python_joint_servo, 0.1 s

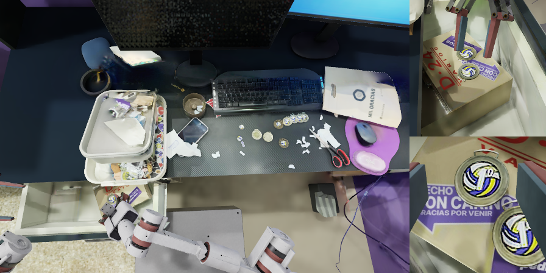R joints 125 -110 -147 -77 20 73 13, 306 260 -39, 27 54 -79, 80 -59 -13, 48. L joints -106 -73 50 -96 -93 145 72, 327 449 118, -16 -91 -39, -98 17 -1, 78. Camera 347 -52 704, 25 -4 -97, -4 -100 3
right.servo_j([2.178, -1.911, -2.565, -1.352, 0.344, 1.280, 0.231])
right.gripper.move(0.048)
left.servo_j([-1.857, -1.268, 0.870, -1.667, -1.632, 2.534, 1.253])
left.gripper.move(0.078)

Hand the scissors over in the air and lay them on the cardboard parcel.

right.servo_j([2.174, -1.897, -2.552, -1.375, 0.363, 1.292, 0.229])
